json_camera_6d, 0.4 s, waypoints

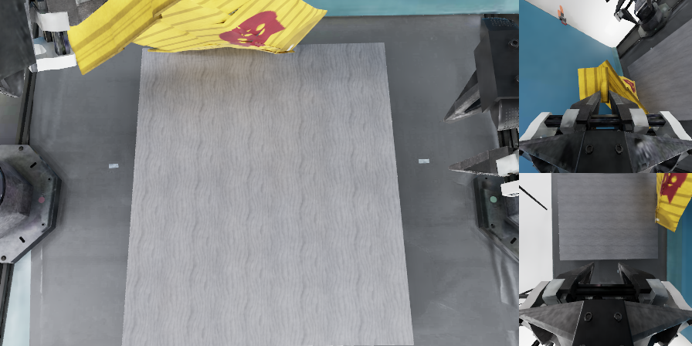R 217 -35 516, -47 24 85, 1 -96 28, 51. L -108 -178 388, 81 -30 51, -10 78 61, 13. Camera 790, -2 -29 -96
{"right": {"position": [0.217, -0.035, 0.516], "rotation": [-0.881, -0.141, -0.452, 0.009, -0.959, 0.282], "gripper": 0.051}, "left": {"position": [-0.108, -0.178, 0.388], "rotation": [0.583, 0.548, -0.600, -0.102, 0.782, 0.615], "gripper": 0.013}}

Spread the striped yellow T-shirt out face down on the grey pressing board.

{"right": {"position": [0.217, -0.034, 0.516], "rotation": [-0.882, -0.139, -0.451, 0.008, -0.959, 0.282], "gripper": 0.051}, "left": {"position": [-0.084, -0.126, 0.405], "rotation": [0.616, 0.505, -0.604, -0.121, 0.819, 0.561], "gripper": 0.000}}
